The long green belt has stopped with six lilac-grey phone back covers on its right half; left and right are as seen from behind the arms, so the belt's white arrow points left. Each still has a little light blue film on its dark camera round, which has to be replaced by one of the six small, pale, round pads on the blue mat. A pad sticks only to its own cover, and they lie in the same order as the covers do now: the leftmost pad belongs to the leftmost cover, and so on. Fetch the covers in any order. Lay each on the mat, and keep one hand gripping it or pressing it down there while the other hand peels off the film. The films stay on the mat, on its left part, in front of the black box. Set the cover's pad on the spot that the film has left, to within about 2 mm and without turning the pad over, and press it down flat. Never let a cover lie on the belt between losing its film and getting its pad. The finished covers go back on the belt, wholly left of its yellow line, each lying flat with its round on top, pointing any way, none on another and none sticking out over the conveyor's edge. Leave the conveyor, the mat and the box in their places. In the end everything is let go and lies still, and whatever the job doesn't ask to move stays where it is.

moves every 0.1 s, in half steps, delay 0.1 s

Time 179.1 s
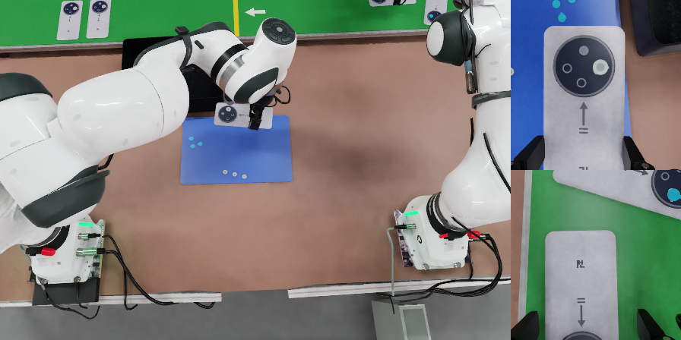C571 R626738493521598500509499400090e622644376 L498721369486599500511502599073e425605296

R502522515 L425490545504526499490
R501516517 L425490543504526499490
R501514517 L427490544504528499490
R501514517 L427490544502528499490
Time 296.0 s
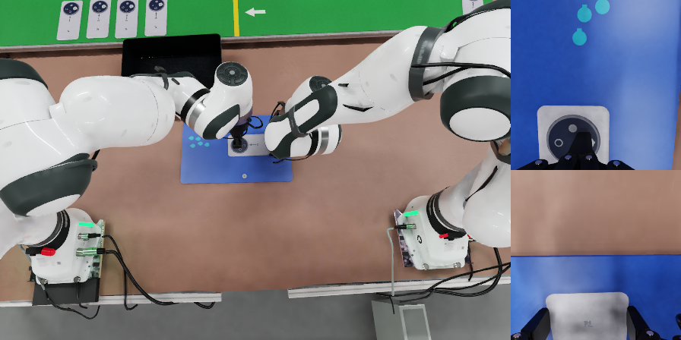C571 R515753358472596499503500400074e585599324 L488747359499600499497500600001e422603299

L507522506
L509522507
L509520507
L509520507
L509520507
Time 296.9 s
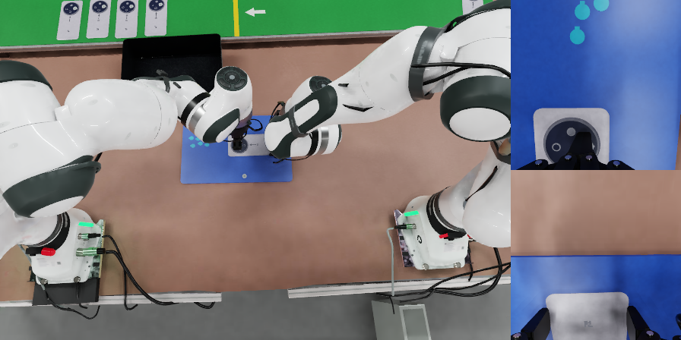C571 R515753358472596499503500400074e585599324 L488749359499600501497499600001e423604299

L509480505
L509476505498498499530
L509470505498498499530
L505470504498498499540
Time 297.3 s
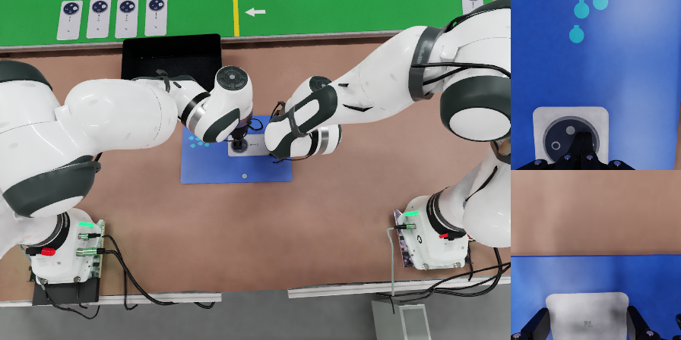C571 R515753358472596499503500400074e585599324 L489749360500600501497499600009e423604299

L502472501496500499540
L499474498496500501540
L499476496496500501540
L499476496496500501535
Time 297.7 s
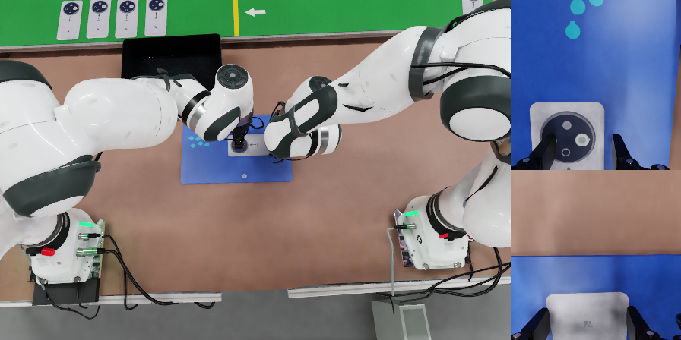C571 R515753358472596499503500400074e585599324 L490748360500600502497498600062e423604299

L499476496496500501521
L497476495496500501508
L497478495
L497482495
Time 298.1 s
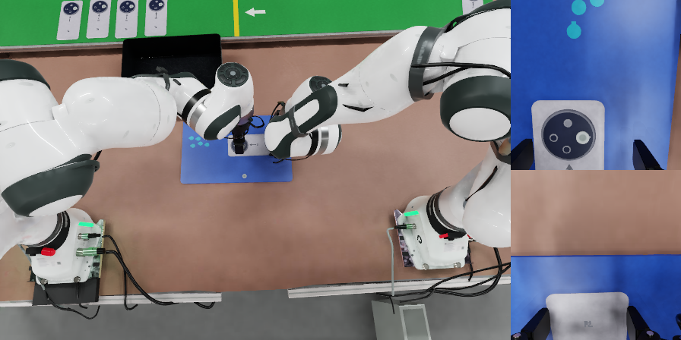C571 R515753358472596499503500400074e585599324 L490747360500600501497499600090e423603299

L497490497
L497498497
L496504499
L496506499
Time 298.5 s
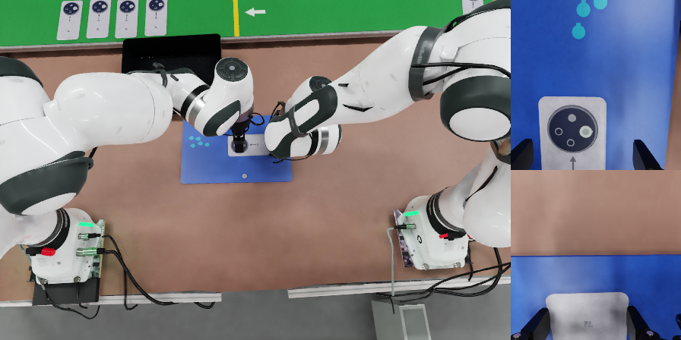C571 R515753358472596499503500400074e585599324 L490744360501600499496501600090e421602299

L496506501
L496506501
L497506503
L499504504
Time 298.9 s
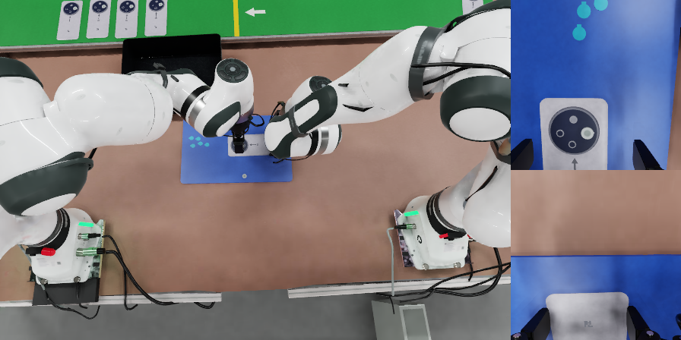C571 R515753358472596499503500400074e585599324 L490744359500600499497501600090e421602299

L501502504
L501502502
L501502502
L501502502
R500500500500500500517 L501504502
R500500500500500500517 L501504502
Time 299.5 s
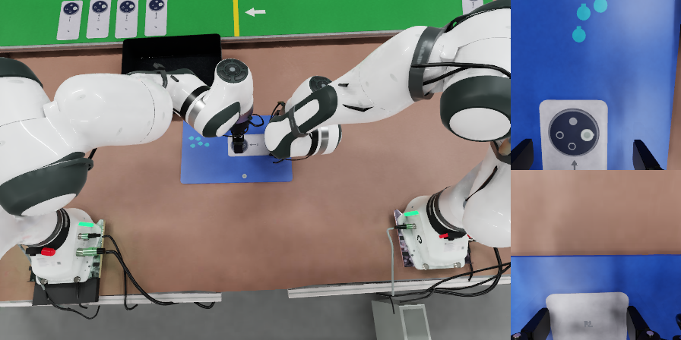C571 R515753358472596499503500400074e585599324 L489745359500600499497501600090e421602299

R500498500500500500517 L501504502
R497492503500500500507 L503502503
R500500500 L500500500
hold
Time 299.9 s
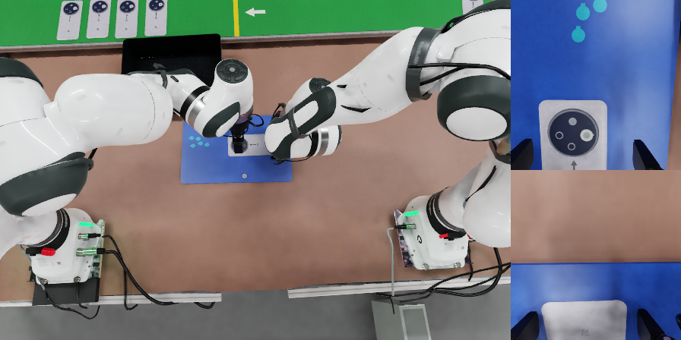C571 R516754357473596499503500400090e584599324 L489745360500600500497500600090e421602299

hold
hold
hold
hold
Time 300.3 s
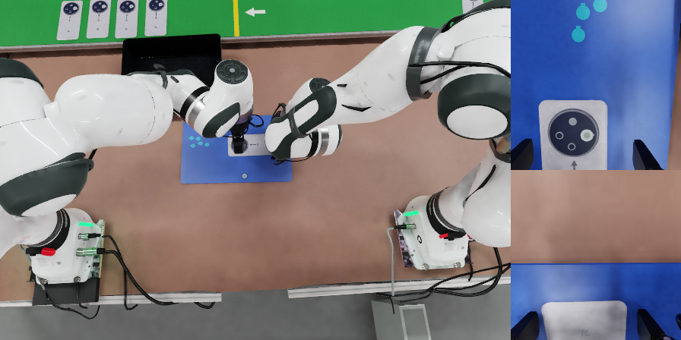C571 R516754357473596499504500400090e585599324 L489745360500600500497500600090e421602299

R505474504 L501500502
R510448507
R516422511500500500500
R518396509
R530382513500496500500
R542378512500492500500
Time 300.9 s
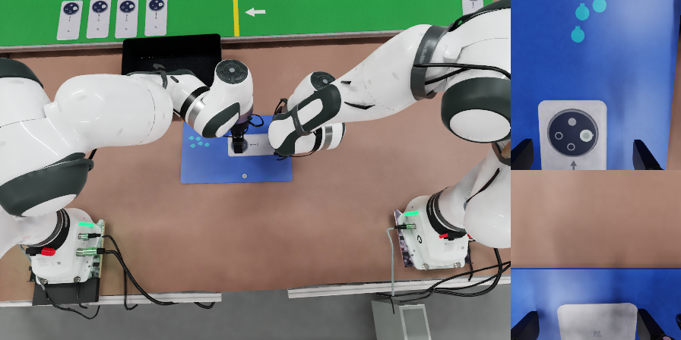C571 R518751361475597499505500400090e587597322 L489745360500600500497500600090e421602299

R558394516500490500500
R567412521499488498500
R568426523499486498500
R567436527501484496500
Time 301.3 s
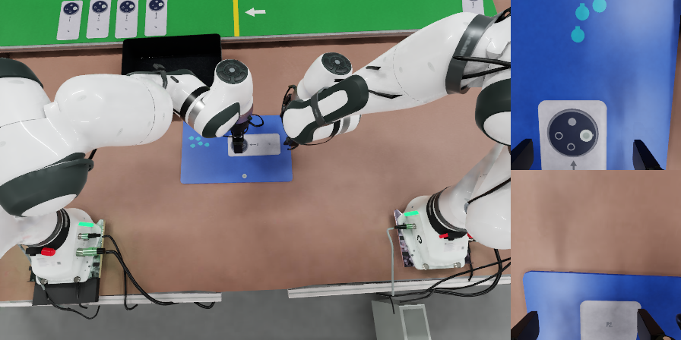C571 R527742366478597497511500401090e596590318 L489745360500600500497500600090e421602299

R564438531501484496500 L508502500
R565438533501482496500 L515502500499498502500
R564436532501482498500 L532504497500498506500
R564434532502482499500 L550506493499500510500
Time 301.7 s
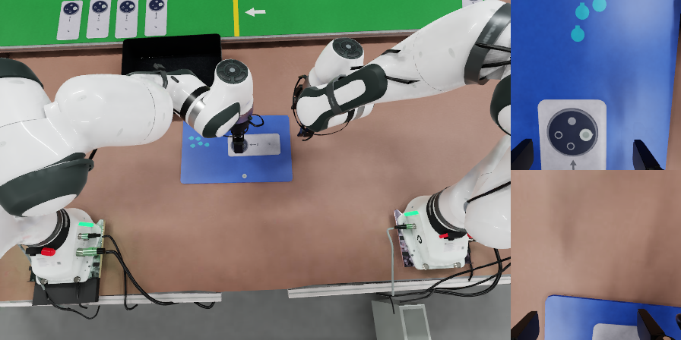C571 R536739371482598496517499401090e600588318 L490745360500600500497500600090e422602299

R565434533502482499500 L566510487498500516500
R566436531502482499500 L575514486497500518500
R564436531502482499500 L576518488499500518500
R564438531502482499500 L571520491500500516500
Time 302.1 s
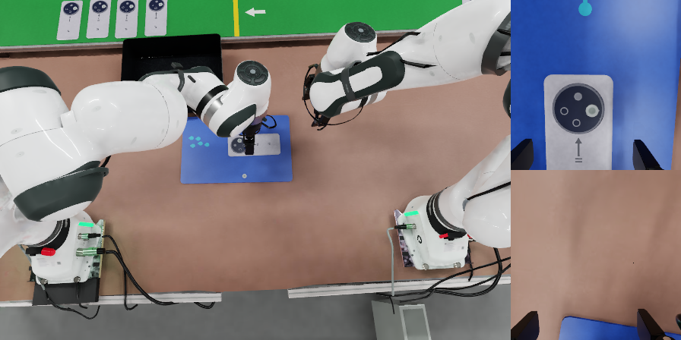C571 R546736378485599495525499403090e605587318 L498745358494600500496500600090e426607298

R564438531502482499500 L560526494500500515500
R564440531502484499500 L550530493498500514500
R566442531502484499500 L533532495497500510500
R565444533502484499500 L520532495496500507500
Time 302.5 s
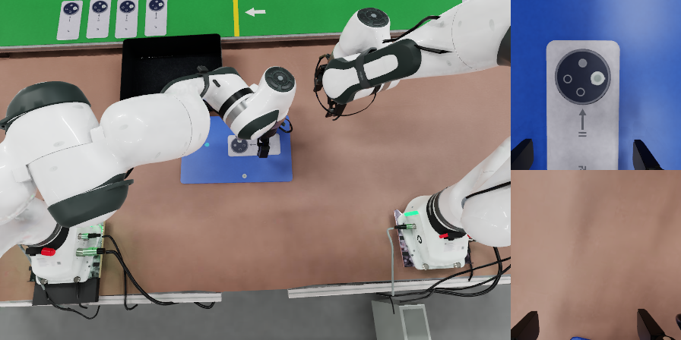C571 R557733385489599495534499406090e610585318 L507749357488599501496499600090e433615297

R564448532504482499500 L511524497496500505500
R563450534504482499500 L505518495495500503500
R561452534505482497500 L504508495495500503500
R562454536505484497500 L504502493493498502500
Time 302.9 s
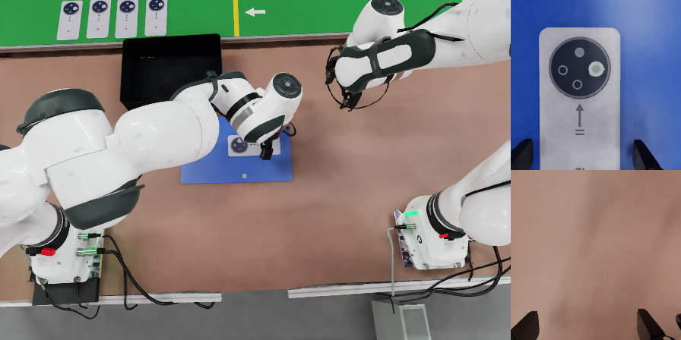C571 R566732390492600495540499409090e613585319 L507752358486599502497497600090e435619297

R560454538505484497500 L504500493494498500500
R559454540504484499500 L504500493494498500500
R559456540504484499500 L504500493494500500493
R561456540504484499500 L505500491494500500493
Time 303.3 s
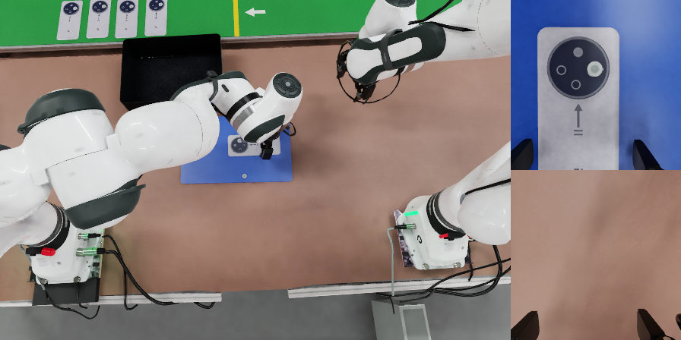C571 R577732396496600496548499412090e615585320 L507752358486599502497498600090e436619297

R561458542505482497500 L505500491494500500491e504506499
R561460542505482497500 L502500494e505506495
R560462544505484497500 L503500497498500501494
R560464544505484497500
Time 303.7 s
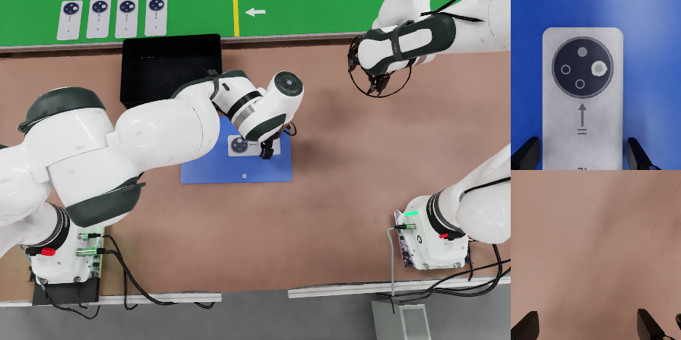C571 R586731401498600497554499416090e617585321 L507752357485599500496500600081e436619298

R562466547505484495500 L502502499498500499493
R562468547505484495500
R561472548505484495500 L501500498501502498484
R563474549505484495500 L501498498500502500486
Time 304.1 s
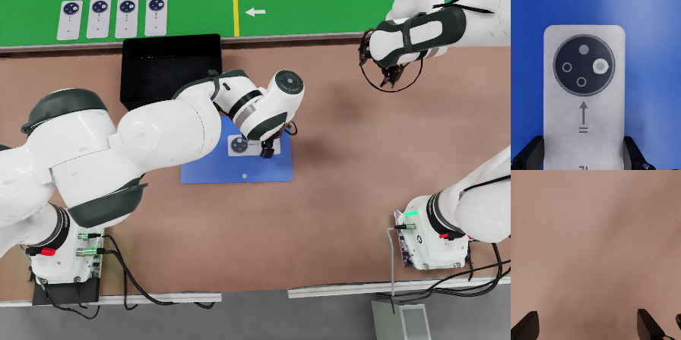C571 R595729407500600499560500420090e619585322 L508752357486599499496501600074e436620298

R564476551506484493500 L499500498500502500487
R566478554506484493500 L498500499500500500487
R563478555506484493500 L498492501
R563478555506482493500 L498486501
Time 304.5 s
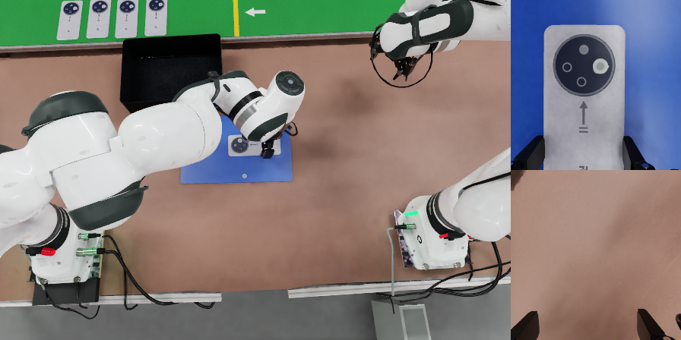C571 R605729412502600501566500425090e619585324 L508752357486599499497500600073e436620297

R565478558508482494500 L498468499
R565478558508484494500 L499452498
R565478558508484494500 L497424495
R564478560510484494500 L496400493
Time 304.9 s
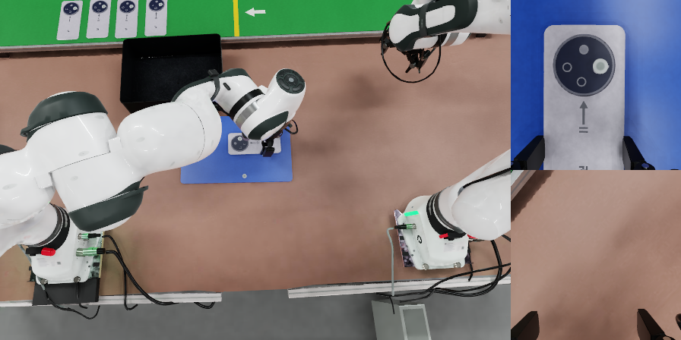C571 R617729419504600503573499432090e620586327 L509749358485599500497500600073e436619296

R545478548507488496500 L494414492
R541478547509490496500 L490406493
R541478547509490496500 L487404494
R535478545509490498500 L482418497
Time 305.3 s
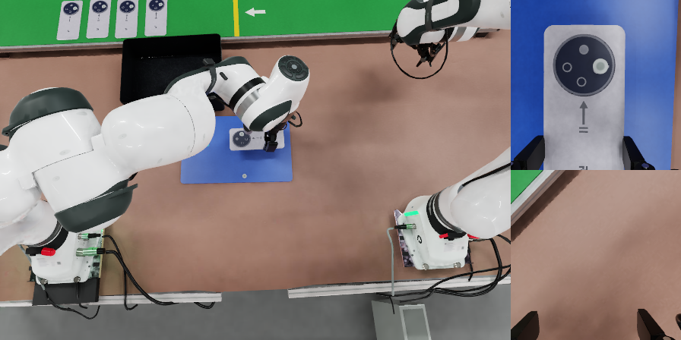C571 R624729423506600505577498436090e620588330 L510737357487599498496502600073e433614295

R545478548509490498500e516502511 L482426499
R549478553509488498500e517504513 L481436501
R557476558509486496500 L481456501505500504490
R560476561509486496500 L481470503505500504490e484480489
